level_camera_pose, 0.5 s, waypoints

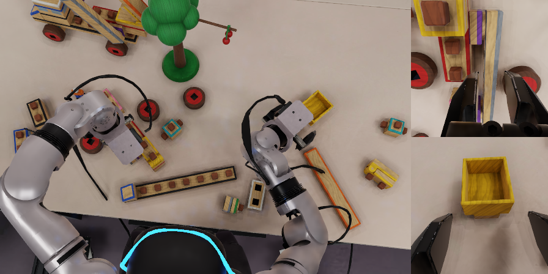R 214 878 284, 66 53 53, 63 0 -78, 72. L -195 856 235, 0 100 -4, -77 -3 -63, 25. Camera 917, 0 96 27, 100 0 0
R554719321566553553563500422072 L451714309500600496423497437025

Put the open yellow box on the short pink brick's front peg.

R559722326565551557565503424073 L451714309499600496423497437025
